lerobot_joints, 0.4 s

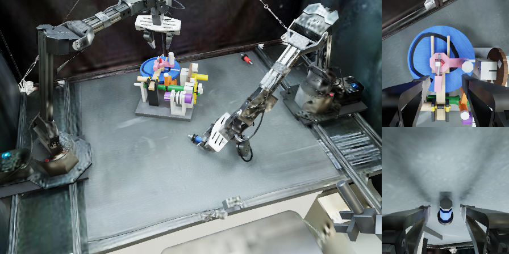R joints 21 23 21 -51 42 -77, -55 -12 18, 39 42 -82, -73 69 1, 44. L joints 29 21 -24 10 82 -36, 265 51 210, 24 -8 -97, -44 -90 -3, 40. Camera -712 228 864, 64 -19 -74, -29 -96 0
{"right_j1.pos": 20.8, "right_j2.pos": 22.6, "right_j3.pos": 20.7, "right_j4.pos": -50.8, "right_j5.pos": 41.7, "right_j6.pos": -77.1, "right_grip.pos": 73, "left_j1.pos": 28.6, "left_j2.pos": 20.6, "left_j3.pos": -23.5, "left_j4.pos": 10.4, "left_j5.pos": 81.7, "left_j6.pos": -36.5, "left_grip.pos": 66}

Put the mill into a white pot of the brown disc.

{"right_j1.pos": 20.8, "right_j2.pos": 22.6, "right_j3.pos": 20.7, "right_j4.pos": -50.8, "right_j5.pos": 41.7, "right_j6.pos": -77.0, "right_grip.pos": 74, "left_j1.pos": 23.3, "left_j2.pos": 12.3, "left_j3.pos": -9.2, "left_j4.pos": 18.2, "left_j5.pos": 66.3, "left_j6.pos": -41.3, "left_grip.pos": 67}
